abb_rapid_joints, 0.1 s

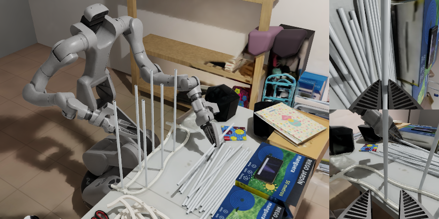R joints -111 -25 34 -146 18 -43 50, 257 -207 145, 65 57 -50, 66 -75 0, 52. L joints 42 -9 10 -80 -97 4 60, 610 -10 113, 69 -33 -64, 64 -11 76, 11. Base. Camera 1208 -1250 1246, -49 66 -56, 80 59 0
T_ROB_R: MoveAbsJ [-111.3,-24.8,33.8,-146.1,18.1,-42.9,50.2], vmax, fine, tool0;
T_ROB_R: g_MoveTo 51.8;
T_ROB_L: MoveAbsJ [42.3,-8.8,10.3,-80.1,-96.6,4.0,59.9], vmax, fine, tool0;
T_ROB_L: g_MoveTo 10.8;
Set_base [0.0,0.0,0.0];

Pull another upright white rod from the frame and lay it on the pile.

T_ROB_R: g_MoveTo 54.4;
T_ROB_L: MoveAbsJ [38.5,-9.1,10.2,-72.9,-101.6,0.9,60.8], vmax, fine, tool0;
T_ROB_L: g_MoveTo 0.0;
